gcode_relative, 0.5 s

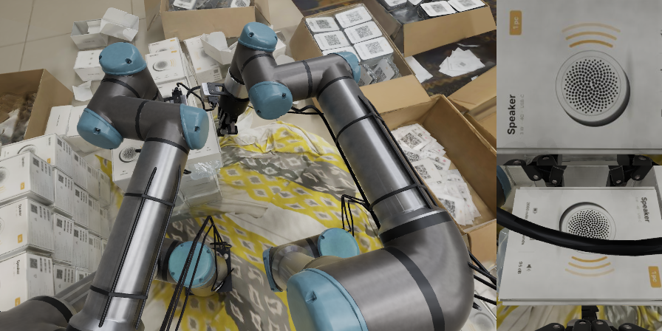R 340 95 332, -7 36 -93, 99 16 -1, 0. L 315 242 324, 0 -2 -100, -99 -16 0, 56. Camera -111 41 973, 46 -2 -89, -9 -100 -2

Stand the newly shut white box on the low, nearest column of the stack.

T1 G91 G1 X0.2 Y5.7 Z-1.3 A0.0 B0.0 C0.0 S0.3
T2 G91 G1 X0.6 Y5.9 Z-0.7
